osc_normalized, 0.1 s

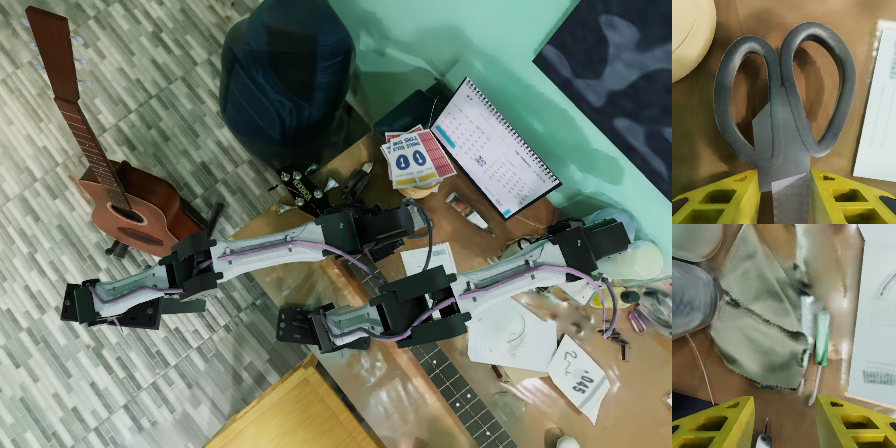R 166 -633 115, -1 -24 -97, -87 48 -11, 32. L 219 -355 34, 22 -46 -86, -85 -52 5, 25. Camera 53 -250 1044, 17 2 -99, 10 -99 0

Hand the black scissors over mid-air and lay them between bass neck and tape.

[0.003, -0.005, 0.006, -0.010, -0.005, -0.002, 0.32, 0.000, 0.003, -0.028, 0.016, 0.006, -0.008, 1.00]
